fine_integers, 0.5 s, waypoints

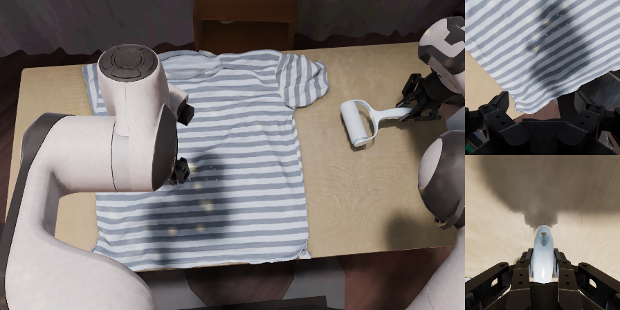R 552 -448 75, -6 33 -94, -99 -15 2, 25. L 390 173 275, -10 10 -99, -55 -83 -3, 85. Camera 152 43 1004, 33 -3 -94, -10 -100 0
55152,-44755,7496,-21950,19000,3962,2468,38987,17284,27549,-29426,8822,1875,8496

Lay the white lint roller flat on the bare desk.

51523,-24260,13441,-19500,21043,3457,0,39853,16662,27010,-29986,6795,2397,8496
